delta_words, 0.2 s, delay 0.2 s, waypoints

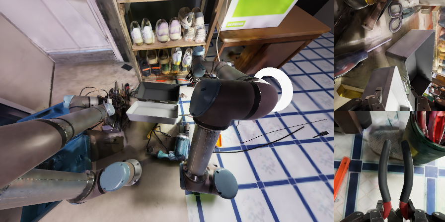R 231 657 625, 12 99 1, 16 -1 -99, 42. L -346 609 397, 70 62 35, 35 -72 59, 48. Camera 770, -2 88 47, 100 3 0

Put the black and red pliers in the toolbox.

R left 2 up 29 away 2 tipaway 1 cw 1 close 40 L left 1 up 1 close 1
